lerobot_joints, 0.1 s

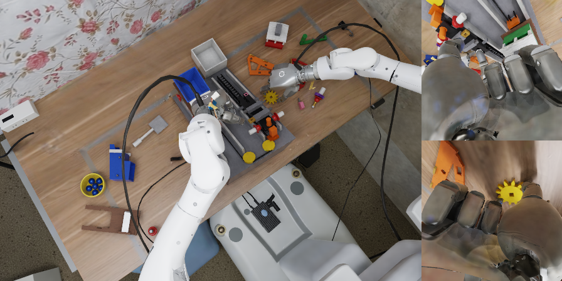R joints -23 -61 -56 -86 -38 26 14, 523 -194 12, 2 1 -100, -88 -47 -2, 44, tips -66 -135 238, -62 -191 239, -29 -143 139, -8 -143 134, 11 -149 126. L joints -1 54 53 -128 2 47 -56, 475 37 282, -41 -24 -88, 91 -6 -41, 26, tips -64 149 220, -63 185 221, -33 153 124, -12 156 120, 8 161 112. Camera 275 271 1205, 20 -14 -97, -58 -81 0
{"right_j1.pos": -23.3, "right_j2.pos": -61.0, "right_j3.pos": -55.6, "right_j4.pos": -86.5, "right_j5.pos": -38.3, "right_j6.pos": 25.9, "right_j7.pos": 14.2, "right_grip.pos": 46, "right_thumb_x.pos": -65.7, "right_thumb_y.pos": -134.9, "right_thumb_z.pos": 237.6, "right_index_x.pos": -62.5, "right_index_y.pos": -190.8, "right_index_z.pos": 238.5, "right_middle_x.pos": -29.1, "right_middle_y.pos": -142.8, "right_middle_z.pos": 138.9, "right_ring_x.pos": -8.3, "right_ring_y.pos": -143.4, "right_ring_z.pos": 134.2, "right_little_x.pos": 11.4, "right_little_y.pos": -148.9, "right_little_z.pos": 126.0, "left_j1.pos": -0.8, "left_j2.pos": 54.0, "left_j3.pos": 52.7, "left_j4.pos": -127.8, "left_j5.pos": 1.6, "left_j6.pos": 47.2, "left_j7.pos": -55.6, "left_grip.pos": 28, "left_thumb_x.pos": -63.8, "left_thumb_y.pos": 148.8, "left_thumb_z.pos": 219.8, "left_index_x.pos": -62.8, "left_index_y.pos": 184.7, "left_index_z.pos": 221.4, "left_middle_x.pos": -33.0, "left_middle_y.pos": 153.5, "left_middle_z.pos": 123.7, "left_ring_x.pos": -11.5, "left_ring_y.pos": 155.7, "left_ring_z.pos": 119.6, "left_little_x.pos": 8.1, "left_little_y.pos": 161.4, "left_little_z.pos": 112.4}

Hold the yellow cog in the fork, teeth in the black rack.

{"right_j1.pos": -22.8, "right_j2.pos": -62.6, "right_j3.pos": -54.9, "right_j4.pos": -88.7, "right_j5.pos": -36.6, "right_j6.pos": 26.2, "right_j7.pos": 16.2, "right_grip.pos": 0, "right_thumb_x.pos": -65.8, "right_thumb_y.pos": -134.6, "right_thumb_z.pos": 237.6, "right_index_x.pos": -62.8, "right_index_y.pos": -191.6, "right_index_z.pos": 238.6, "right_middle_x.pos": -29.1, "right_middle_y.pos": -142.8, "right_middle_z.pos": 138.9, "right_ring_x.pos": -8.3, "right_ring_y.pos": -143.4, "right_ring_z.pos": 134.2, "right_little_x.pos": 11.4, "right_little_y.pos": -148.9, "right_little_z.pos": 126.0, "left_j1.pos": -0.8, "left_j2.pos": 54.0, "left_j3.pos": 52.7, "left_j4.pos": -127.8, "left_j5.pos": 1.6, "left_j6.pos": 47.2, "left_j7.pos": -55.6, "left_grip.pos": 30, "left_thumb_x.pos": -63.7, "left_thumb_y.pos": 148.9, "left_thumb_z.pos": 219.8, "left_index_x.pos": -62.7, "left_index_y.pos": 184.4, "left_index_z.pos": 221.4, "left_middle_x.pos": -33.0, "left_middle_y.pos": 153.5, "left_middle_z.pos": 123.6, "left_ring_x.pos": -11.5, "left_ring_y.pos": 155.7, "left_ring_z.pos": 119.6, "left_little_x.pos": 8.1, "left_little_y.pos": 161.4, "left_little_z.pos": 112.4}
